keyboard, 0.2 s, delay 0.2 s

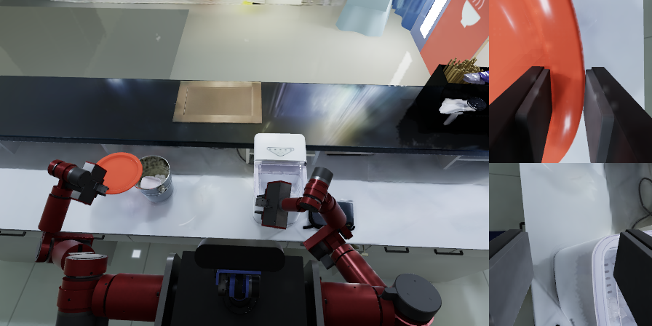R 53 928 426, -45 81 37, 16 -34 93, 46. L -599 1037 541, 6 98 21, -27 22 -94, 18. Camera 1285, -1 84 55, 100 1 0

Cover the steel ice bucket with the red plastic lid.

R> x1 L> d41 f2 w9 q2 x18
